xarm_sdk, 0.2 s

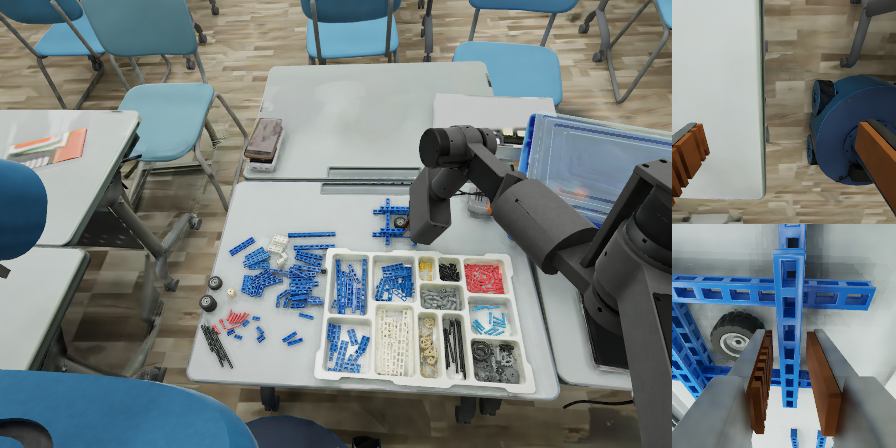R 534 -291 33, 7 29 -95, -100 1 -7, 15. L 305 434 225, -2 -3 -100, 7 -100 2, 68. Camera 79 -212 749, 54 10 -84, 7 -100 -7
right.set_servo_cartesian([534.1, -290.7, 33.1, -175.8, 17.1, -89.6])
right.set_gripper_position(188)
left.set_servo_cartesian([305.3, 434.1, 224.5, 178.6, 1.2, 3.7])
left.set_gripper_position(850)

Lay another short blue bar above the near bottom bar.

right.set_servo_cartesian([532.7, -292.3, 48.6, -175.7, 17.1, -89.5])
right.set_gripper_position(196)
left.set_servo_cartesian([305.3, 433.9, 224.5, 178.6, 1.3, 3.7])
